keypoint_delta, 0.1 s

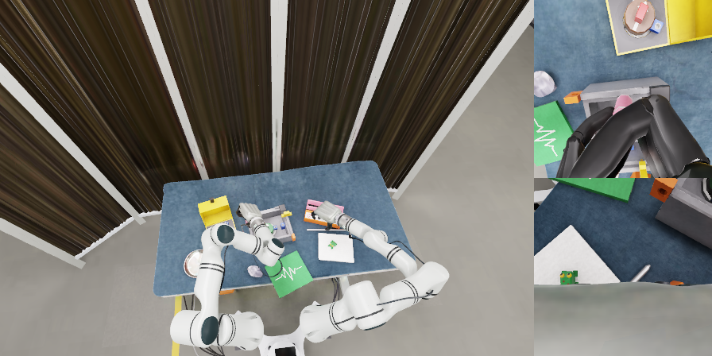R 217 1190 533, -27 93 -25, -69 0 73, 62, tips -22 88 121, -35 138 137, -30 86 77, -42 86 60, -61 80 54. L -118 1140 524, -12 99 -2, -13 1 99, 18, tips 9 94 109, 33 113 139, 31 83 84, 45 84 68, 61 80 58. Camera 1296, -2 83 55, 100 3 0

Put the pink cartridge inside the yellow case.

R500500500505500495495500505t500501499i500500500m500500500 L467497502502500482497500519t500500500i500500500l500500500
